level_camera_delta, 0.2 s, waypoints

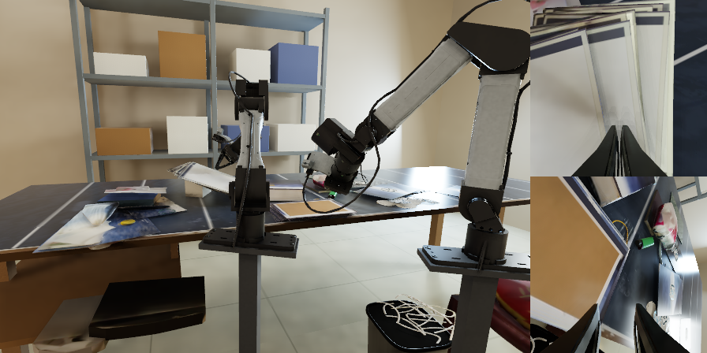R 202 177 820, 4 55 83, 40 -77 50, 29. L -172 171 1100, -74 67 5, 13 7 99, 6. Camera 275, 0 19 98, 100 -1 0

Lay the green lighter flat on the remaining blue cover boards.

R503511530494517516502 L502518497497500500499
